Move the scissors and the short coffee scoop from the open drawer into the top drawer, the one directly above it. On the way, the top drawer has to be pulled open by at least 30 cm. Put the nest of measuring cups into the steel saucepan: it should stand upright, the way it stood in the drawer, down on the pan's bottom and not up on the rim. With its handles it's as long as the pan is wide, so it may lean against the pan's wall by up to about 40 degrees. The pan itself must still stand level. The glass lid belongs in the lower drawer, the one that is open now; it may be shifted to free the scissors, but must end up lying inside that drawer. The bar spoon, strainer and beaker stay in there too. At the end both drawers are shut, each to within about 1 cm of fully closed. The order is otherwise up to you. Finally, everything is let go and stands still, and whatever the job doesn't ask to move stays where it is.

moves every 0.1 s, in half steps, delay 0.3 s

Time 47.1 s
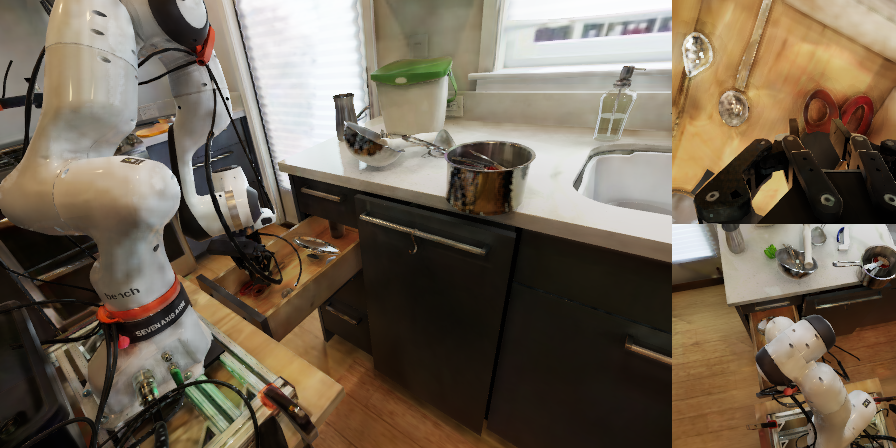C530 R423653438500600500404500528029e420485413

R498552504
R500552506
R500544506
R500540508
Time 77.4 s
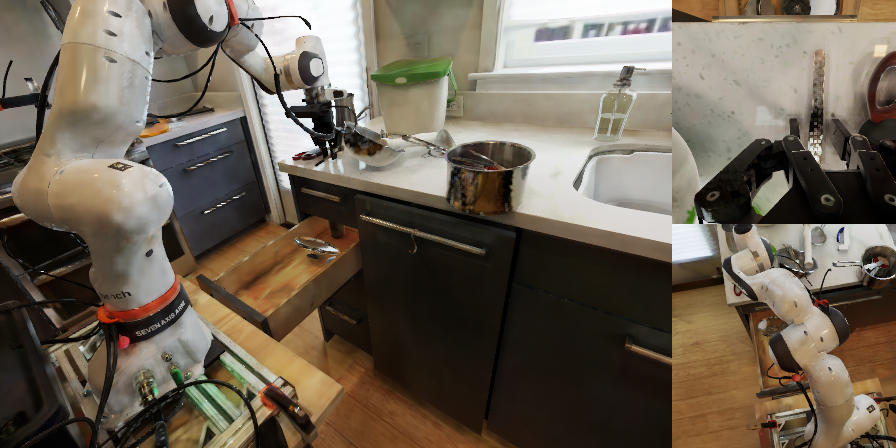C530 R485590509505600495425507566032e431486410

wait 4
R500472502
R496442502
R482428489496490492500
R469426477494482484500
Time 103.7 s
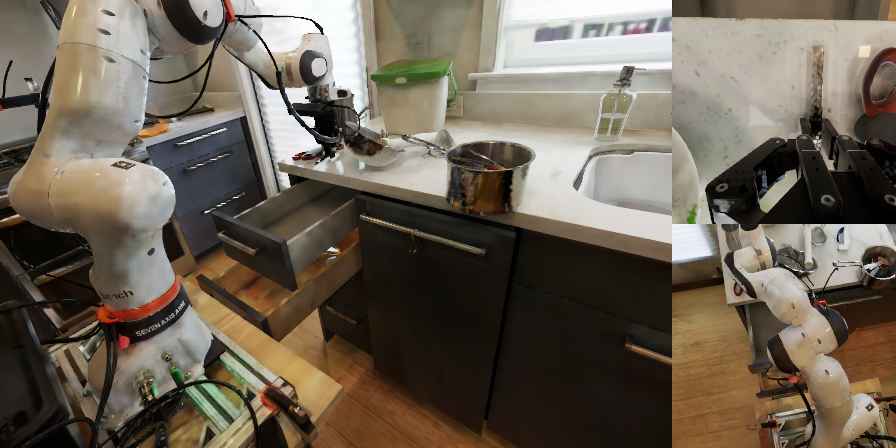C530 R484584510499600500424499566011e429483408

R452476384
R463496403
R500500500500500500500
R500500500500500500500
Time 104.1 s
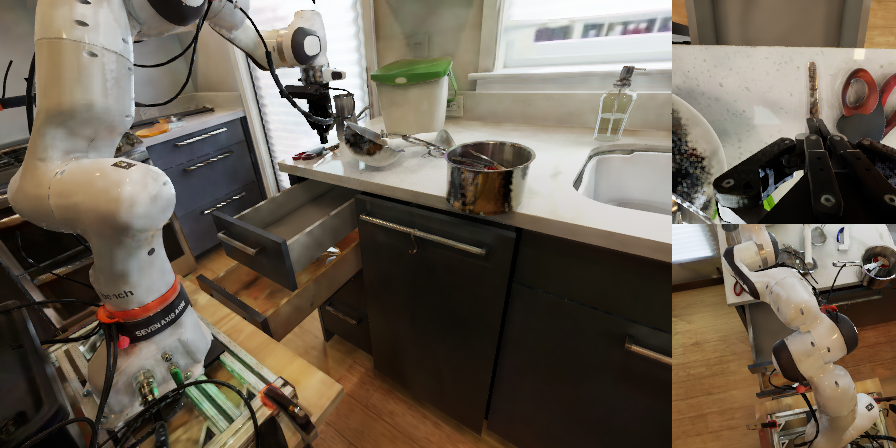C530 R479575500498600500424499565000e427476401

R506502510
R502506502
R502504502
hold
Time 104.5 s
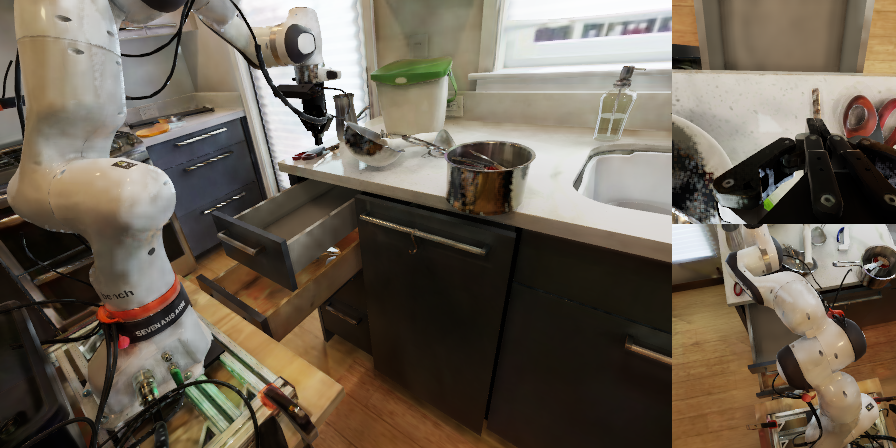C530 R478574498498600500424499565000e425473398

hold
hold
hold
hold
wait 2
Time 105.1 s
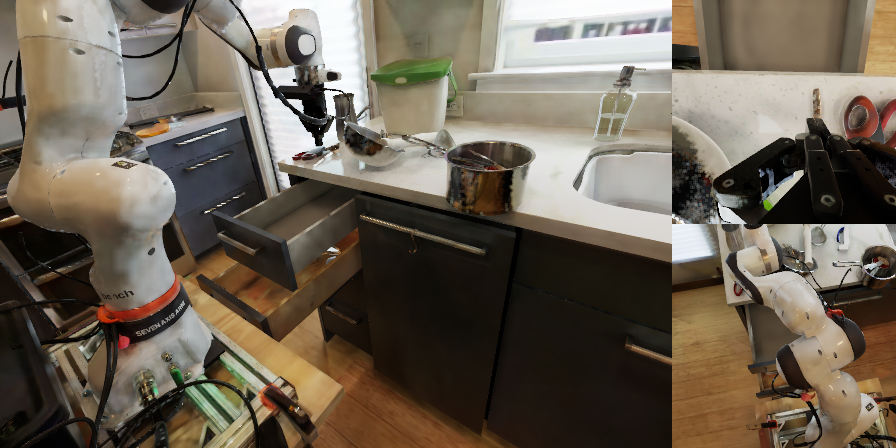C530 R478575499498600499424499565000e425474398

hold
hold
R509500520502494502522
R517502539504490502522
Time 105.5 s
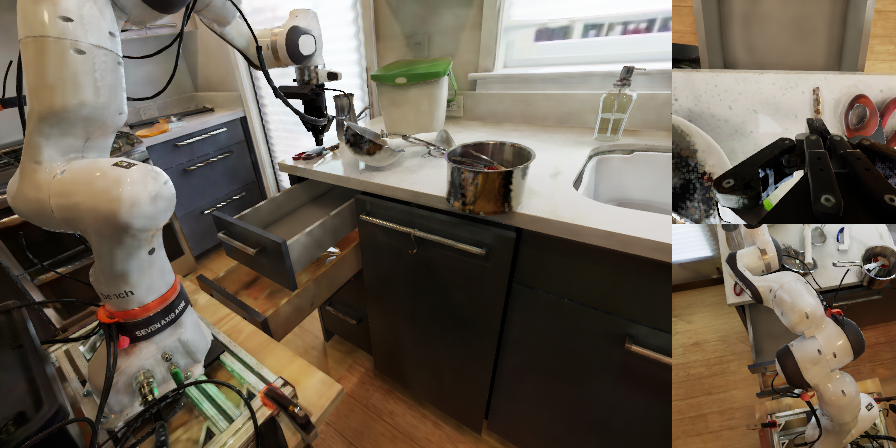C530 R479575499498600499424499565000e425474399

R523504549506490504518
R523508545504492502509
R523508539504492502500
R521506535504492502500
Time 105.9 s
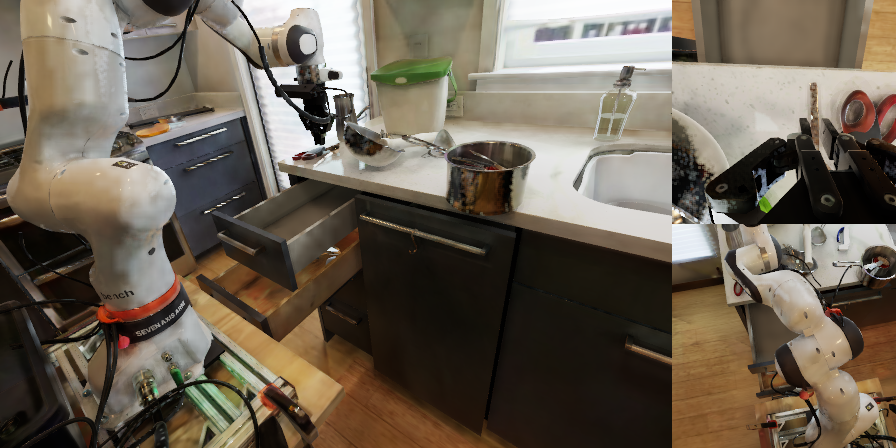C530 R479574502497600501422497562022e426476400

R517504533504494504500
R515502528504494504500
R513500526502496504500
R511500524502496502500
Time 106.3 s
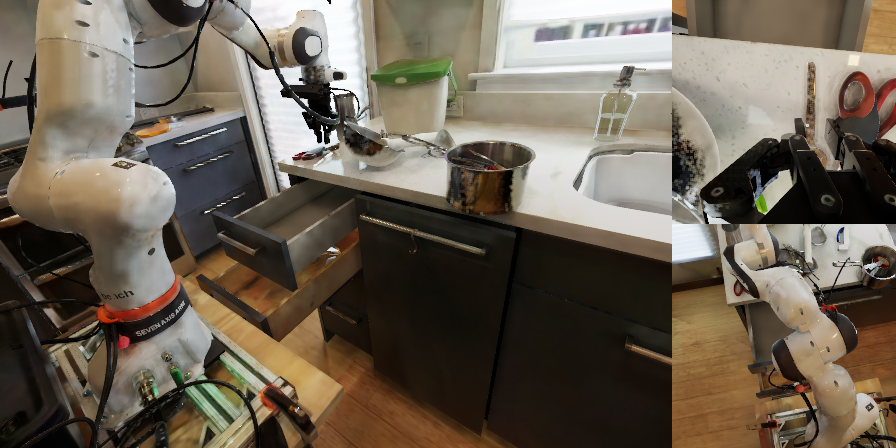C530 R482575507496600502420496559022e428479404

R511500524504496502500
R509502524
R508502516
R506500510
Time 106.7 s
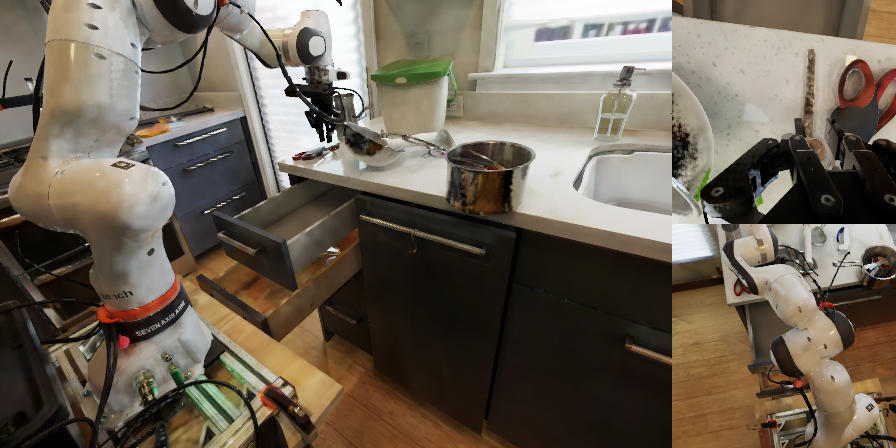C530 R484576511495600503418494557022e429482407

R504500506
R502498504
R502498504
hold
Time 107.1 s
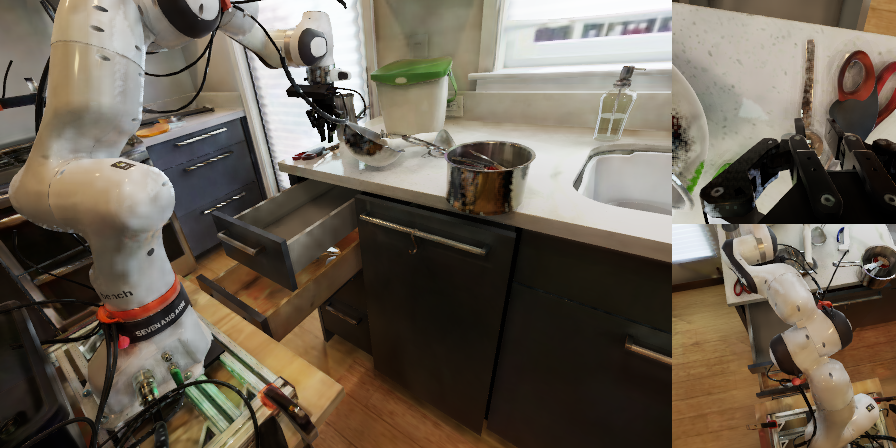C530 R484576512495600504418494556022e430483408

hold
hold
hold
hold
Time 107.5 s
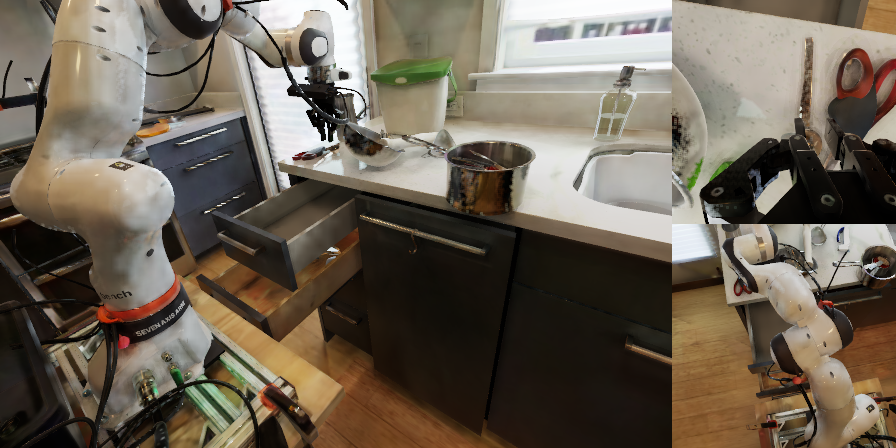C530 R484576512494600504418493557022e431483408

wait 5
R500522498498502500500
R498540498498506500500
R498542498
R498548500500506498500
R498544502502506498500
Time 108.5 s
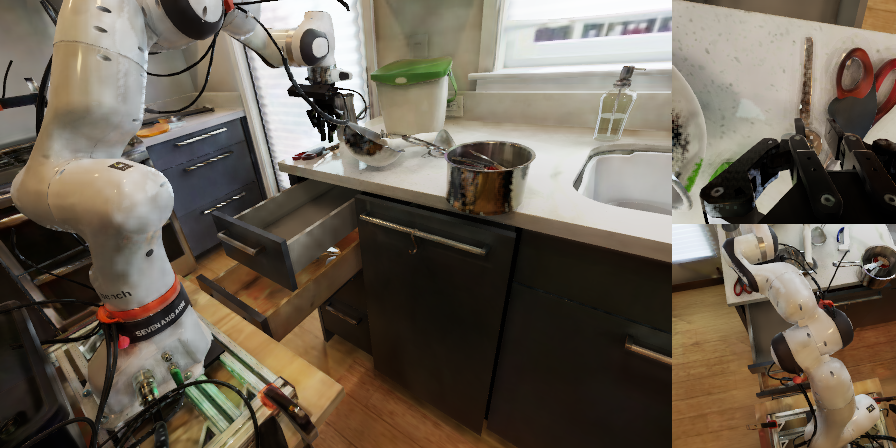C530 R484578512494600503418493557022e431484408

R498540502504506498500
R496530502504506498500
R494526502504506498500
R492522502504506498500
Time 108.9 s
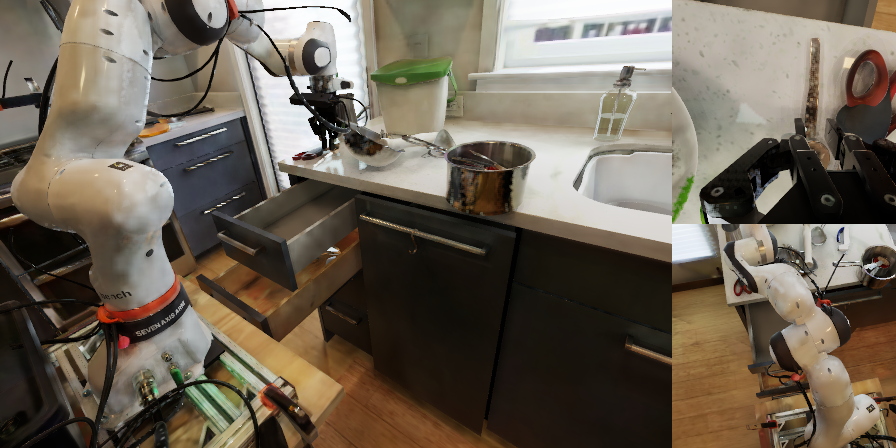C530 R484584512494600502418494557022e432486410

R492522502504506498500
R492520502504506498500
R494520502504506498500
R494522502504506498500
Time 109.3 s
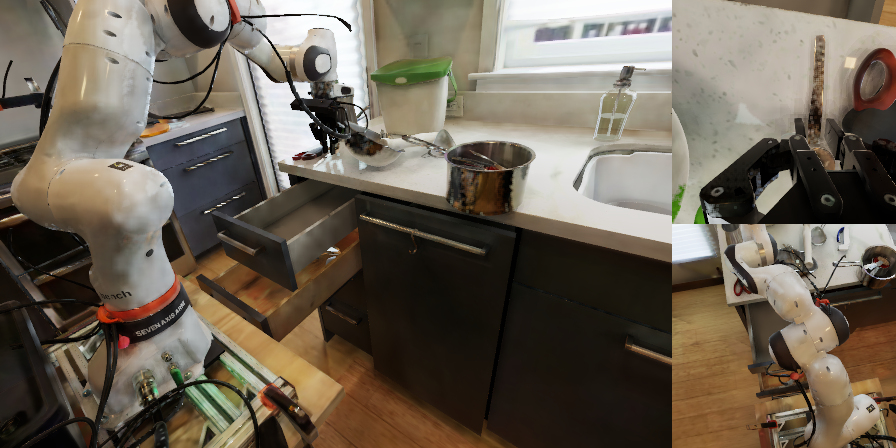C530 R484587512494600502418494557022e432487411

R494520500504506498500
R494514500504506500500
R494510500504506500500
R494506502504506500500
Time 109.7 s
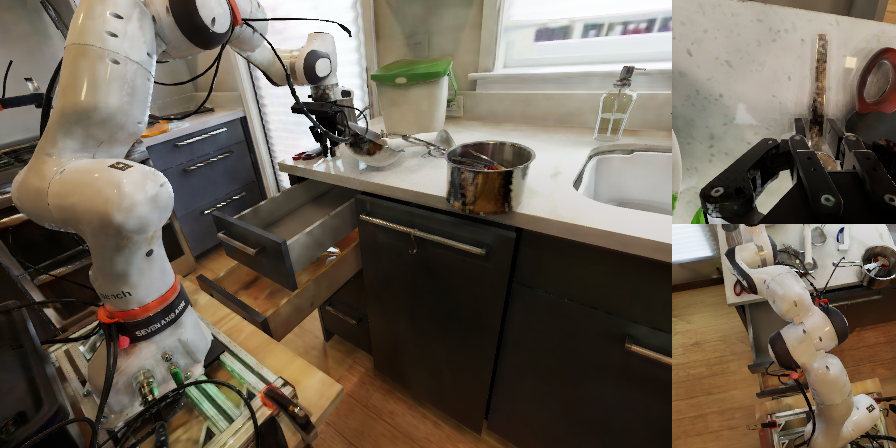C530 R484590512494600502418494557022e432488411

R494504502504506500500
R494504502504506500500
R494504500504506498500
R494504496
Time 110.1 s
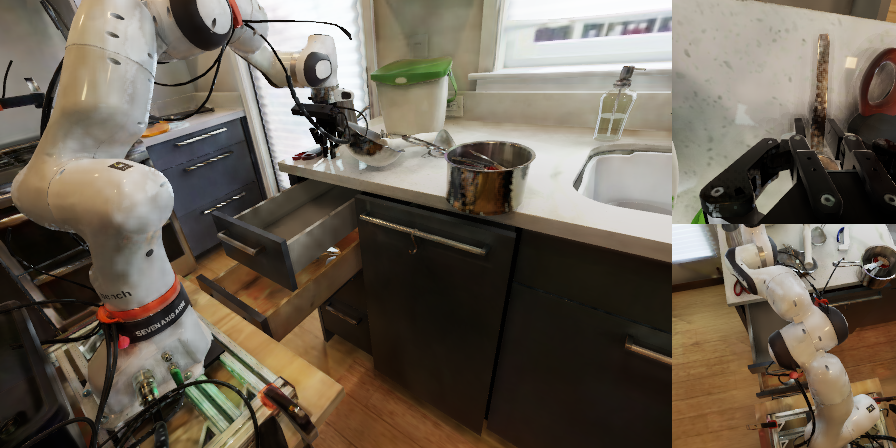C530 R484590512494600503418494557022e432488411

R492504494
R492504492
R492504492
R494504492
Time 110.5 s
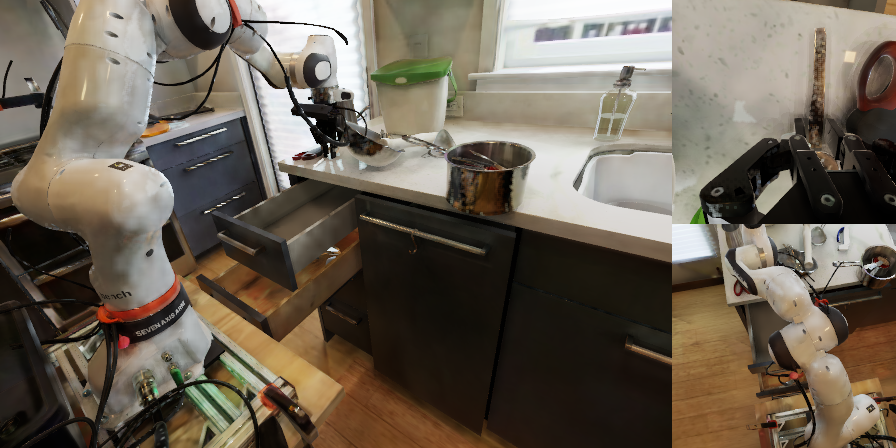C530 R484590513495600505419493559022e432487411

R496504494
R498504496
R500504496
R502504498
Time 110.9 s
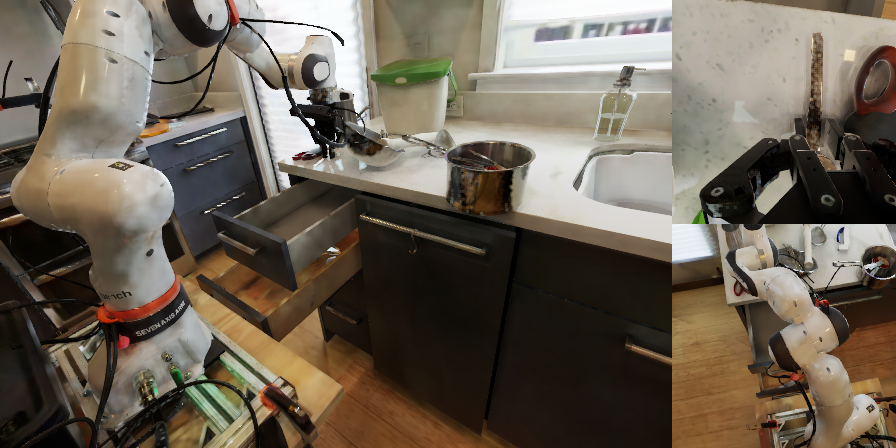C530 R483590513495600505420493559022e432486410

R502504498
R502504498
R502504498
R502504498
R502504498
R502504498
R502504498
R502504498498500500478
R502504498498500500478
R500504498498498502482
R500504500498498502487
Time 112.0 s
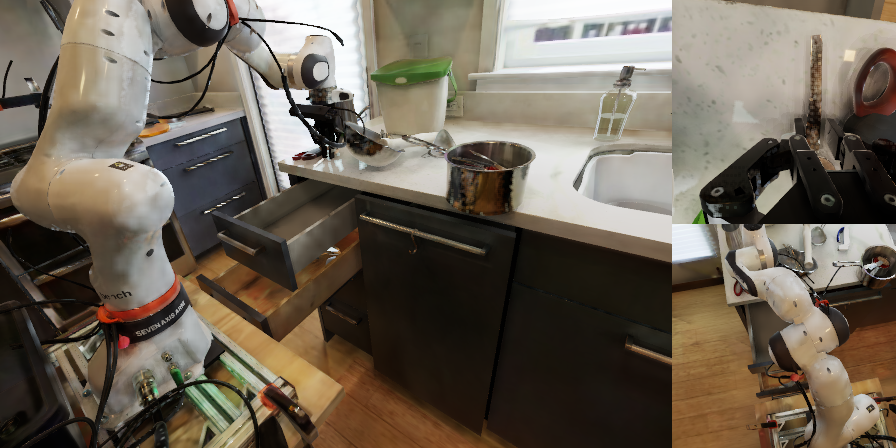C530 R483590512495600505420493559019e431486410

R500504500498498502487
R500504500498498502487
R500504500
R500504500
R500504500
R500504500
R500504500
R500504500
R500504500
R500504500
R500504500
R500504500
R500504500
R500504500
R500504500
R500504500
R500504500
R500504500
R500504500
R498476498
R496448496
R487414476
R481384457
R476392435
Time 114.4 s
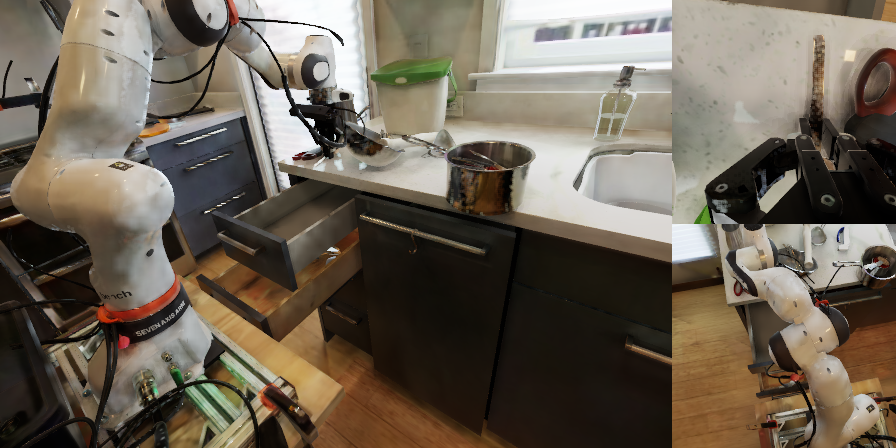C530 R482589511494600504420493559013e431484409

R471416413500500496490
R465444397
R475464417
R476474421502498494490
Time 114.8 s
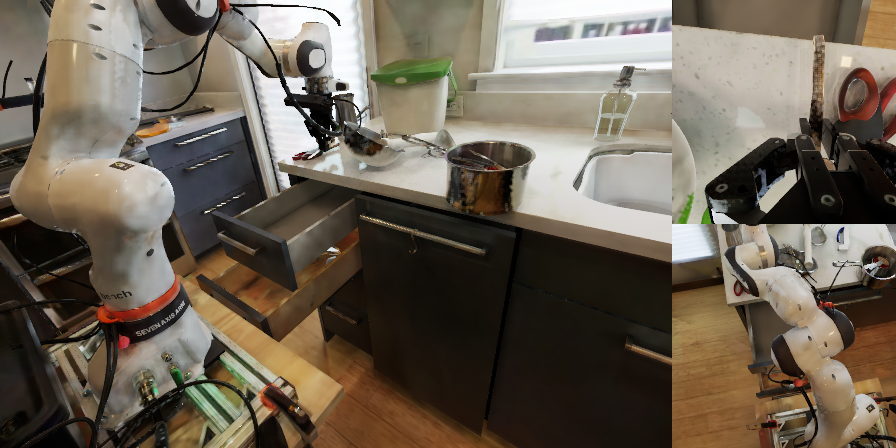C530 R479580506493600504420492559013e429480404

R478476419502498492490
R477476411502496492490
R484472431502496492490
R482468429502498494490
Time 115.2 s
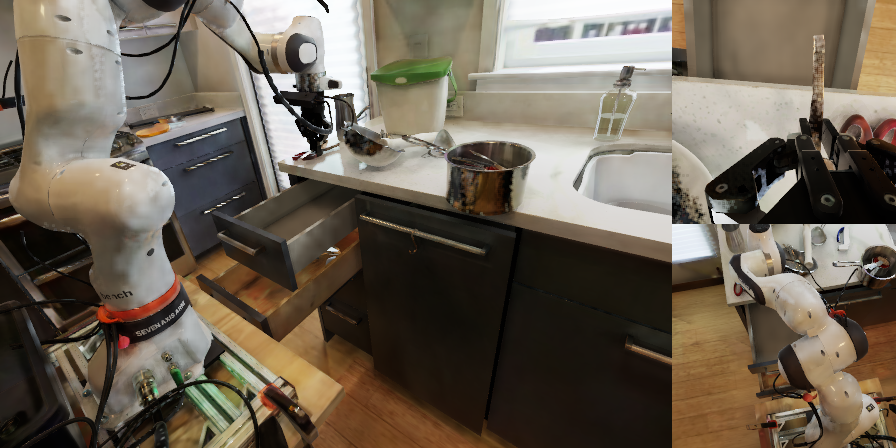C530 R473579492492600500420493559013e425471394

R480468427504498496490
R477470417502500498490
R486472436
R486478434504500498490
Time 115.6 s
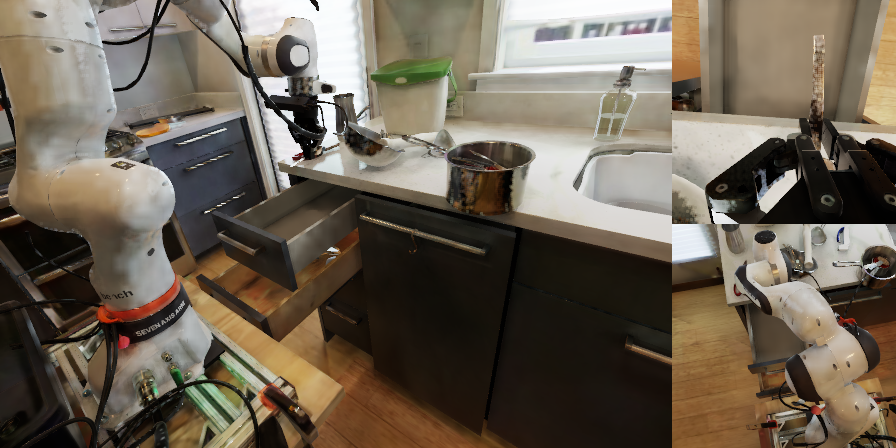C530 R469579483491600499419493559013e422467387

R486486432504502498490
R484496421504504500490
R488516426506506500490
R492534434508508498490
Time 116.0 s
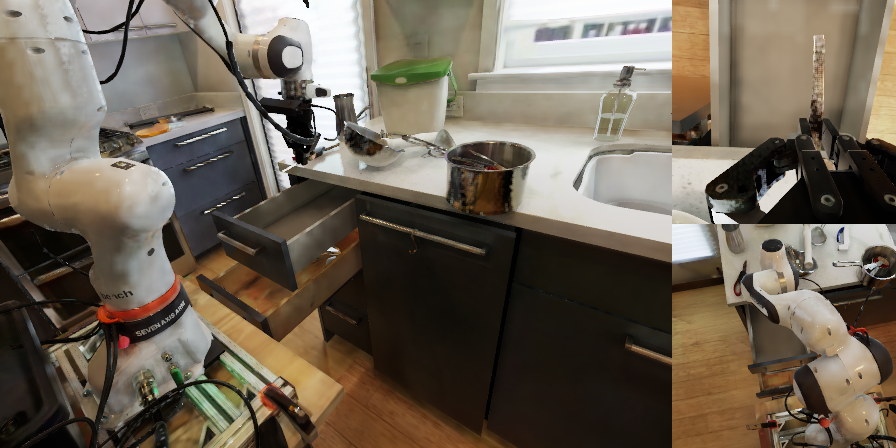C530 R464580470488599496421492560013e419463379

R496546444510508496490
R505558466510508494490
R513566482512506492490
R520570497512504490490
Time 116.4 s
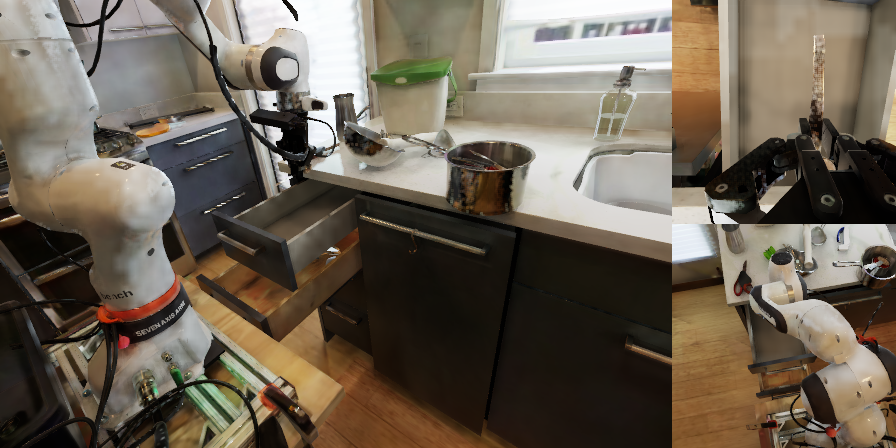C530 R462587460487599496423492563013e418462375

R522548507512502492490
R528552515510502492490
R529558521510500490490
R533570523512498490490
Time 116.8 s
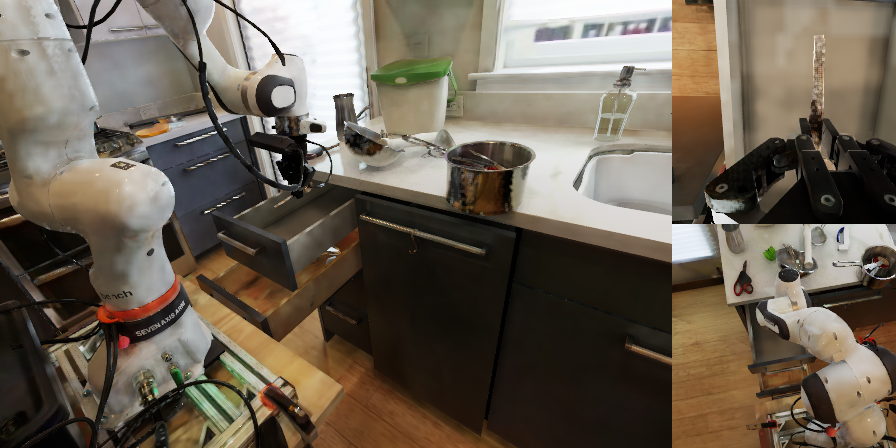C530 R461599455490599499425493565013e419462376

R529554523510496492490
R527558523508496494490
R525554525508496494490
R525544527508496494490
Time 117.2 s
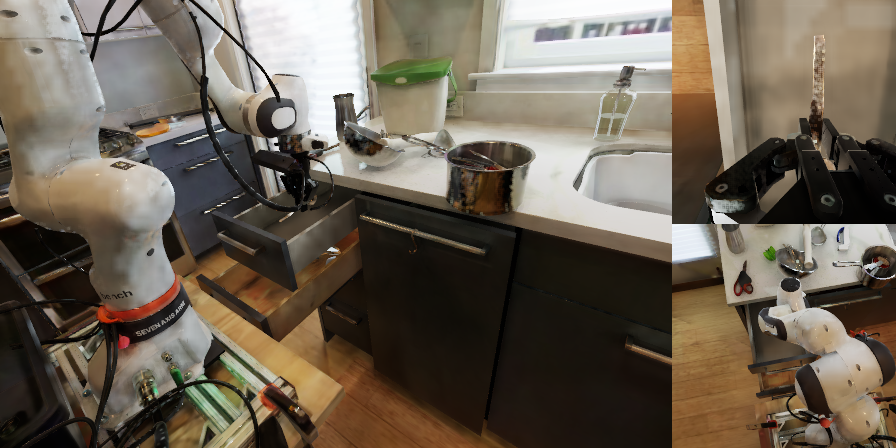C530 R463610455493600502426493567013e421464382

R523542525508496496490
R523536525506494496490
R523530527506494496490
R525518529508494496490
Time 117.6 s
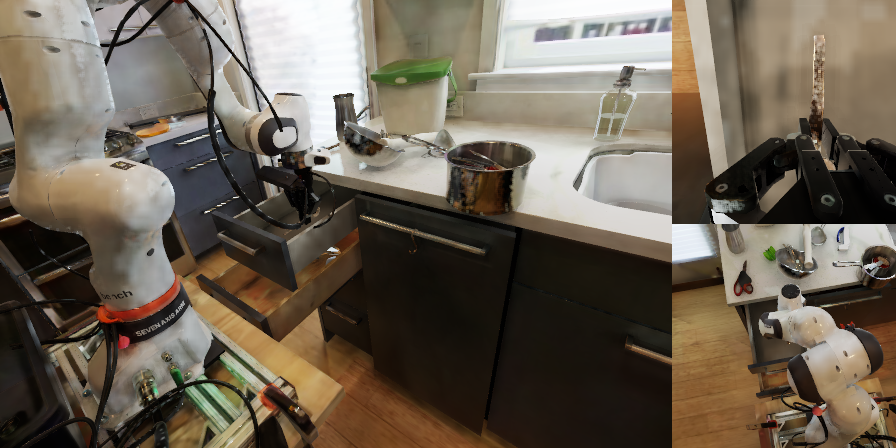C530 R463620455494600502426494567013e423468389

R525512531508494498490
R525508533508494498490
R525508533508494498490
R525508535508496498490
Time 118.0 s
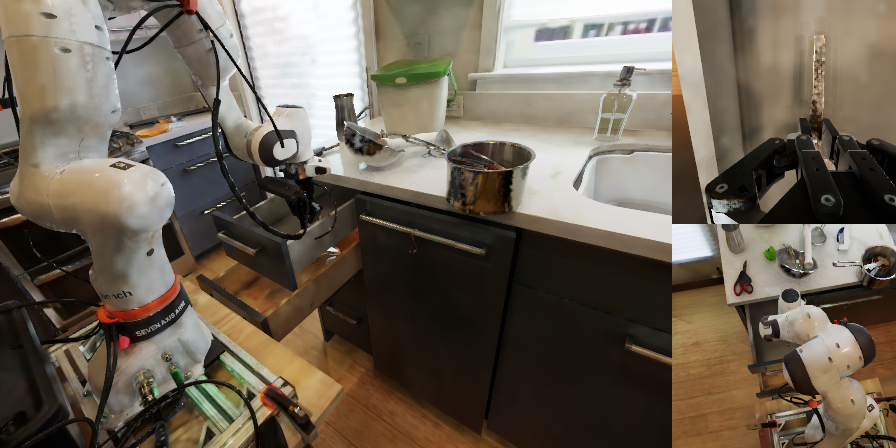C530 R463625454495600502426495567013e425470393

R523504535508496498490
R525504535508496498490
R525504535508494498490
R525500533508494496490
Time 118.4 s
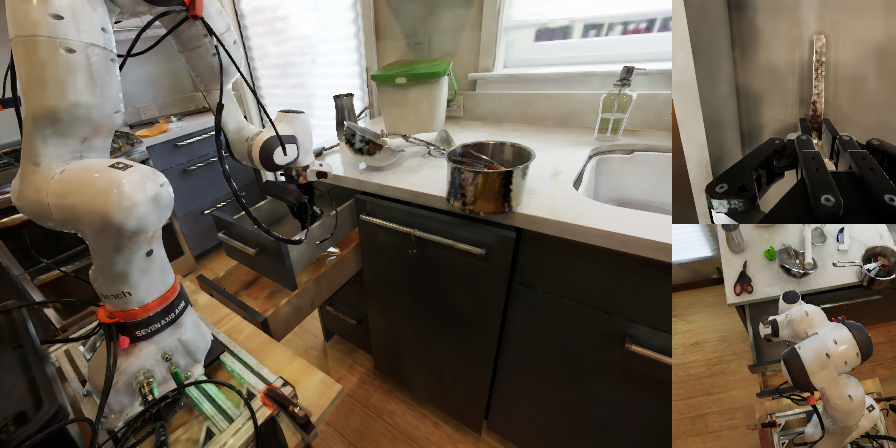C530 R463627454494600502426495568013e426472395

R525496533508494496490
R523494533506494498490
R521494531506494498490
R521494531506494498490
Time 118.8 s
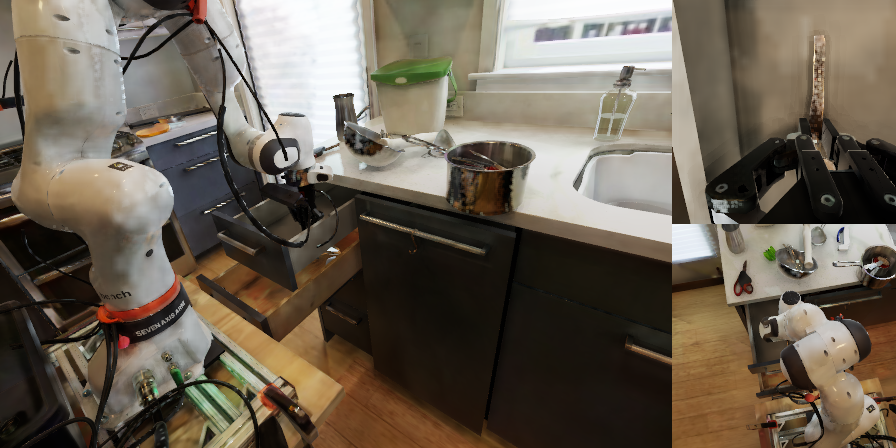C530 R463628454495600502426494567013e426472396

R521494531506494498490
R521494527506496498490
R515496518
R508498510
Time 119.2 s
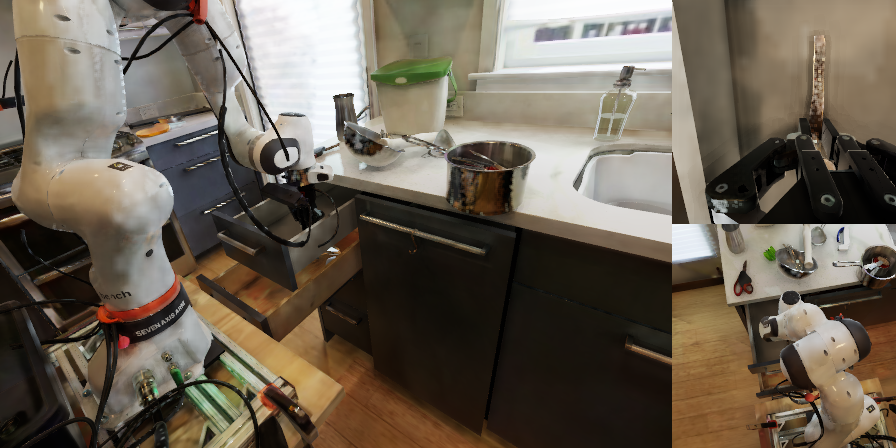C530 R465628456495600503425494566013e427473396

R502498504
hold
hold
hold
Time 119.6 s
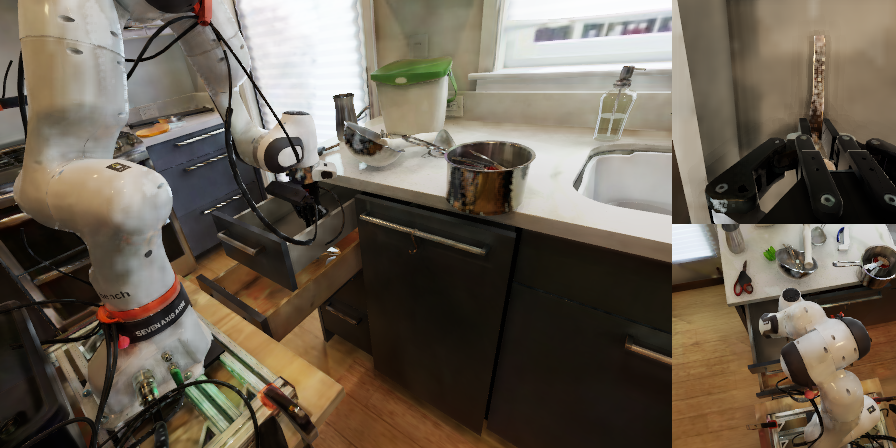C530 R467628458495600505425493565013e428474397

hold
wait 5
R498498498500500500514
R498498498500500500509
R498498498500500500509
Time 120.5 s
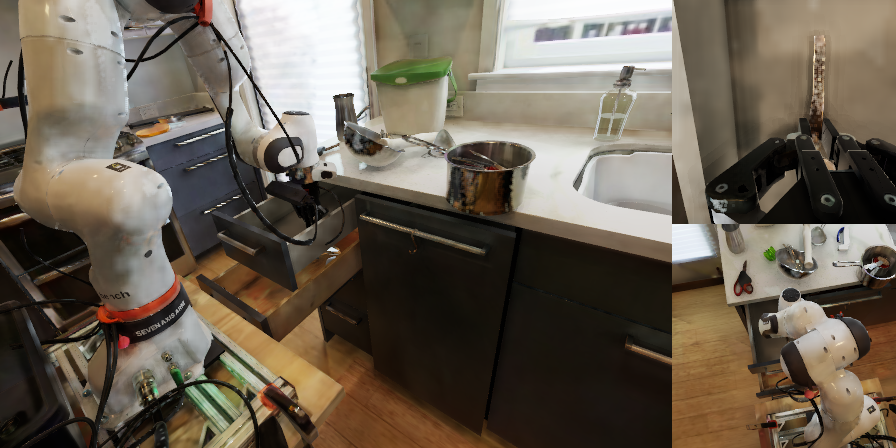C530 R466628458495600505425493565013e428474397

hold
hold
hold
hold
